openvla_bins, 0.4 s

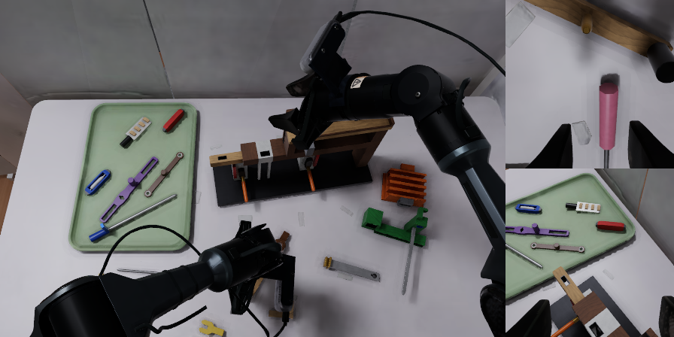R 52 -101 644, -70 -5 71, 46 -80 40, 62. L -33 202 790, -20 36 91, -9 92 -39, 32. Camera 864, 0 -41 -91

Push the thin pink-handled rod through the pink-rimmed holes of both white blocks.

128 128 128 128 128 128 160 128 128 128 128 127 128 83
